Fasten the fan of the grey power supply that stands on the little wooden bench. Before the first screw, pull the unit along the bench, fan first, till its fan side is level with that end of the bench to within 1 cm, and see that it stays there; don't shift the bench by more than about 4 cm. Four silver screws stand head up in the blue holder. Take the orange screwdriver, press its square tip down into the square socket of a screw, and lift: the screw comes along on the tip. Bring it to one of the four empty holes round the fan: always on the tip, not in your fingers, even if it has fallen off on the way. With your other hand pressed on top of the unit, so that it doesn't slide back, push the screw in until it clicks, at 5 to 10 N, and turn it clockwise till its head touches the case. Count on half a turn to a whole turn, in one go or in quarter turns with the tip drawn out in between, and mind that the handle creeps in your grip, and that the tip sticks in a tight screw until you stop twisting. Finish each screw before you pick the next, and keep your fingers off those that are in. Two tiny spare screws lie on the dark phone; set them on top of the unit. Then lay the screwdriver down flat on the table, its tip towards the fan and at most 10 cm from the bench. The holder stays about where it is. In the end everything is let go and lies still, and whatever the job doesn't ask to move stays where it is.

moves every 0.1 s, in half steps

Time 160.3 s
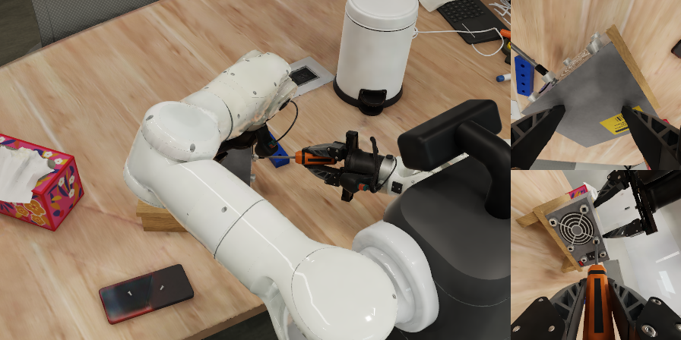C546 R523733487413518545500407536024e650685447 L482729483471592525435500424075e471644397

L505524484
L505524484
L505524484
L505524484
L505524484
L505524484
L505524484
L505524484
L505524484
L505524484
L505524484
L505524484
R497500501 L505524484
R494502501 L505524484495500497500
R496502500492500502490 L505524484
R498502499483500501490 L507524485495502497500
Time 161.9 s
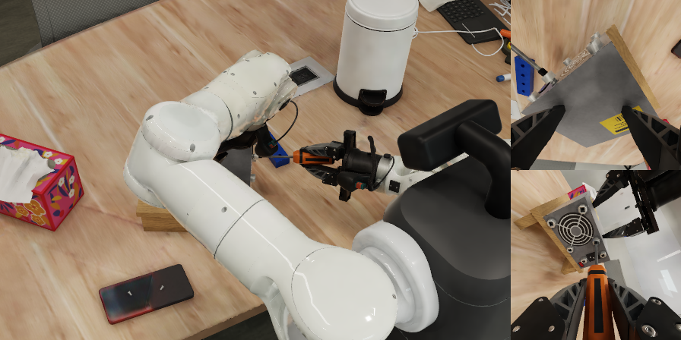C546 R522733487413519545500408540024e649686447 L482729483471592525435500424075e471644397

R498500499466500502490 L507524485495502497500
R501500498450500501490 L507524485495500497500
R501498498442500501490 L507524485
R500498500441500503490 L507524485
R500498500440500502490 L505524484494500498500
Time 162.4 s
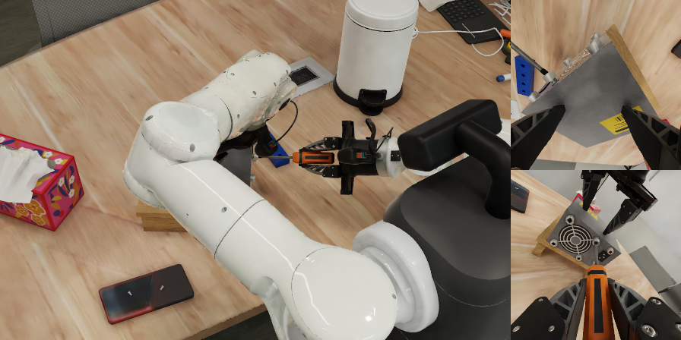C546 R521734486412537530502439579024e651682448 L482729483471592525435501424075e471644397

R500498500440500502490 L505524484494500498500
R500498500441500503490 L505524484
R500500500440500502490 L505524484
R499500502440500502490 L505524484495502497500
R499498502440500502490 L505524484495502497500
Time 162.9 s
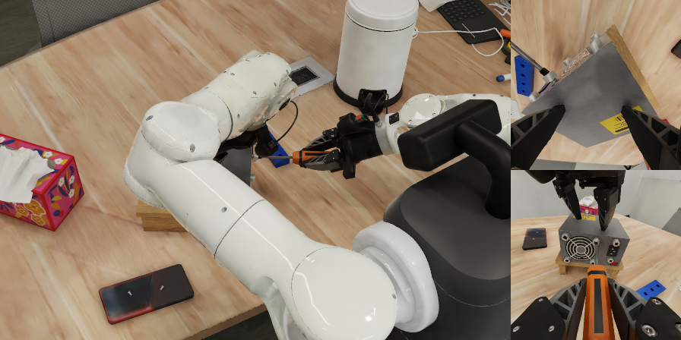C546 R521734485411546505502493600024e649682450 L482729483471592525435501424075e471644397

R499498502440500502490e481524504 L507524485495500497500
R499498502441500503490e477528502 L507524485
R499498502450502504490 L505524484494500498500
R501500503460502500490 L505524484494500498500
R499500502471502501490 L505524484495500497500
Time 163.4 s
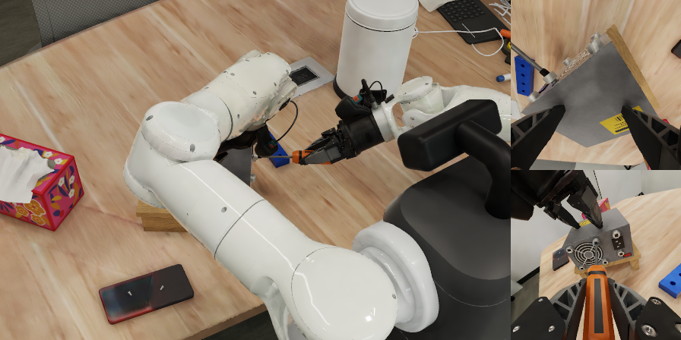C546 R521734484411542485502538593024e644686452 L482729483471592525435500424075e471644397

R498500503483500501490 L505524484495500497500
R501500503502500501490 L507524485495502497500
R501500503519500500490 L507524485495502497500
R507500500514500500490 L507524485495500497500
R511500498 L507524485
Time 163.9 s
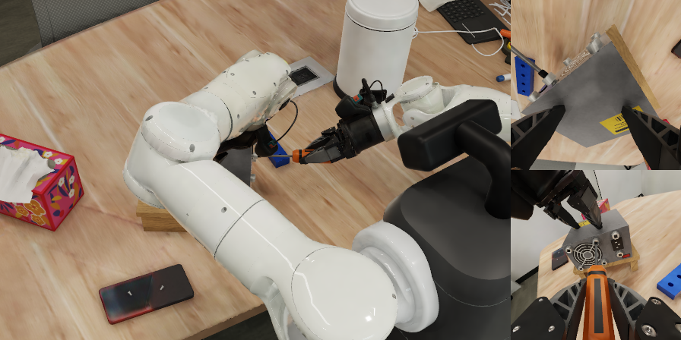C546 R522734485411543486502534594024e645686451 L482729483471592525435501424075e471644397

R519500500 L507524485494502498500
R524500499 L505524484494502498500
R517502499510500499490 L505524484
R505502496519500500490 L505524484
R499500497540500500490 L502518489497500498500
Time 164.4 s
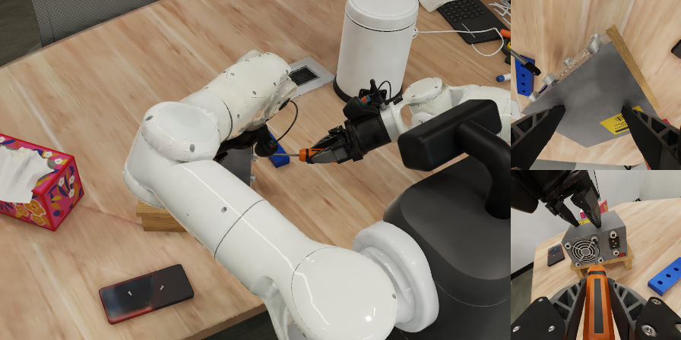C546 R525734486411544493503522598024e648683450 L482729483471593525435501424075e471644397

R501502498560500498490 L502512494
R501500491575498498490 L499506497498500499500
R502502489585498497490 L497500501500500500500
R500502486588498496490
R501504484588498496490
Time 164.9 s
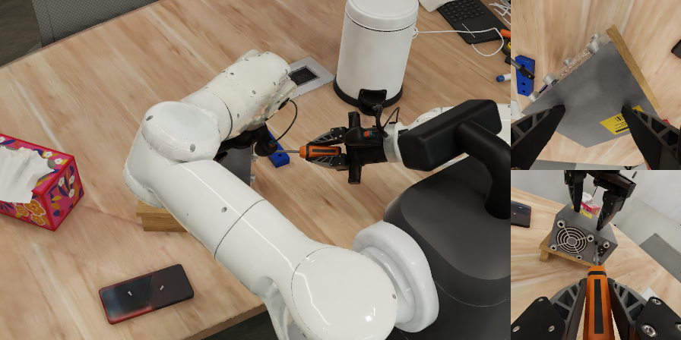C546 R525732488412538528503446584024e653680447 L482729483472593525435501424075e471644397

R498504485579498498490
R499508487571498496490e496534483
R499508487557500496490e496534483
R502506494543502499490
R502506497529500499490
